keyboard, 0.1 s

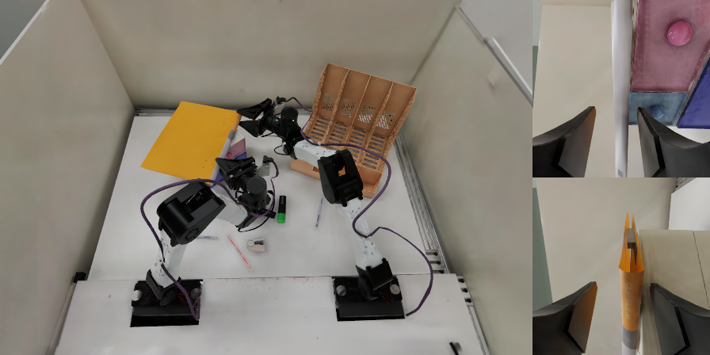R -77 786 741, -84 -1 54, -1 100 0, 54. L -134 792 537, -55 -1 83, 1 100 2, 46. Camera 969, 1 85 52, 100 -1 0

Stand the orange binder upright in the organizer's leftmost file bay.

R> a5 r1 w2 L> a5 w1
